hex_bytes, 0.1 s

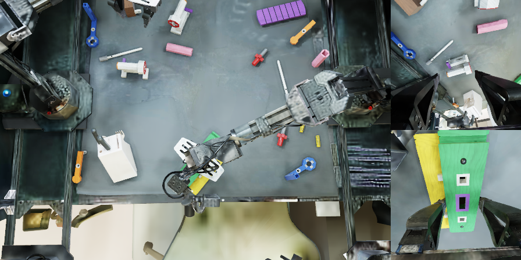R 7 1012 96, 1 100 4, -77 -1 64, 54. L -182 855 481, -7 99 -16, 92 0 -40, 62. Camera 1039, -1 98 18, 100 1 0

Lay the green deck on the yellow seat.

800800800800800800CD180080080080080080001F
